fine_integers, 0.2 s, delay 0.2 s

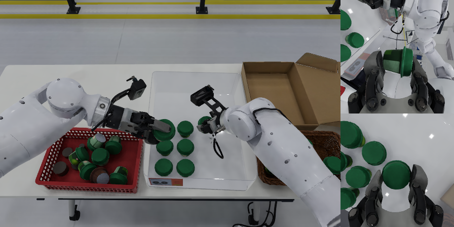R 601 -88 78, 46 36 -81, 60 -80 -1, 59. L 471 48 239, -10 -92 -37, -19 -34 92, 55. Camera 153 18 773, 57 2 -82, 1 -100 -2
60073,-8845,7769,-26640,-8903,-8550,5949,47082,4771,23944,19310,-2559,275,5509

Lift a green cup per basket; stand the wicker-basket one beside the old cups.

60414,-8696,5427,-26406,-9302,-8482,4854,47222,2782,24925,19404,-2389,179,4472
